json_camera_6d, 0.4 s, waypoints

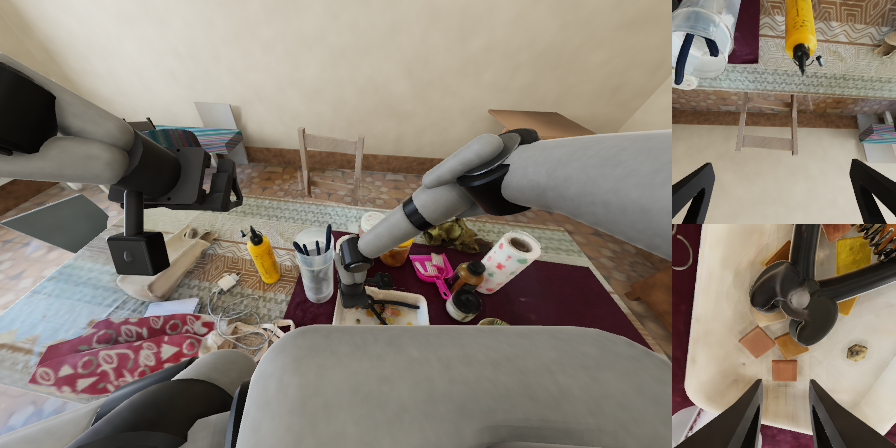R 43 228 628, 0 70 72, 16 71 -69, 29. L -194 -39 323, 5 19 98, -100 -3 6, 89. Base. Camera 649, 0 -69 -72
{"right": {"position": [0.043, 0.228, 0.628], "rotation": [0.987, -0.116, 0.112, 0.161, 0.708, -0.688], "gripper": 0.029}, "left": {"position": [-0.194, -0.039, 0.323], "rotation": [-0.036, 0.982, -0.185, -0.998, -0.025, 0.059], "gripper": 0.089}, "base": [0.000, 0.000, 0.000]}

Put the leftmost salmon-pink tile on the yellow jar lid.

{"right": {"position": [0.041, 0.240, 0.634], "rotation": [0.988, -0.114, 0.105, 0.155, 0.718, -0.678], "gripper": 0.031}, "left": {"position": [-0.195, -0.039, 0.323], "rotation": [-0.039, 0.982, -0.186, -0.998, -0.029, 0.057], "gripper": 0.089}, "base": [-0.001, 0.000, -0.001]}
